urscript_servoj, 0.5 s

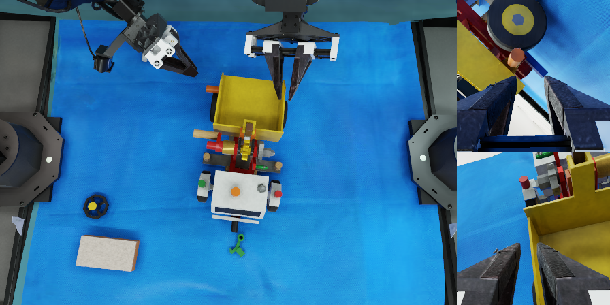R joints -37 28 -1 53 105 -112, 89 -84 154, -91 7 -40, 19 95 -26, 13. L joints 47 14 28 -65 60 -117, 168 93 84, -44 -66 -61, 72 15 -68, 22. Camera -136 20 657, 23 -1 -97, 1 -100 1
servoj([-0.6415, 0.4896, -0.0256, 0.9324, 1.8264, -1.9617]) # right
rq_move(202) # right
servoj([0.8185, 0.2505, 0.4922, -1.1312, 1.0417, -2.0433]) # left
rq_move(165) # left

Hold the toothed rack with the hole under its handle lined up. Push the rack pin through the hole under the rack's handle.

servoj([-0.5355, 0.3222, -0.0218, 0.7436, 1.6605, -1.5791]) # right
rq_move(198) # right
servoj([0.7841, 0.0241, 0.8101, -1.4587, 0.6345, -1.9022]) # left
rq_move(143) # left
